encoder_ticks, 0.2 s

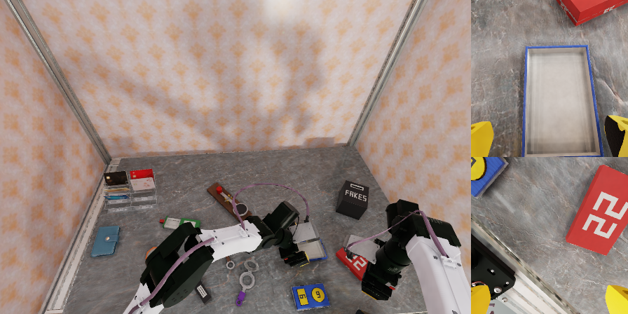R joints -25 62 52 -80 0 -76, 137 -364 134, 0 0 -100, 78 -62 0, 83. L joints -55 134 96 -13 20 21, 264 -218 40, 4 -69 -72, -100 -6 1, 79. Camera -49 8 800, 69 -3 -72, -6 -100 -1
1768,2754,2643,1141,2043,1183,83,1427,3568,3145,1906,2270,2290,79

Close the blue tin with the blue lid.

1768,2754,2643,1140,2043,1183,83,1420,3576,3150,1910,2263,2284,79
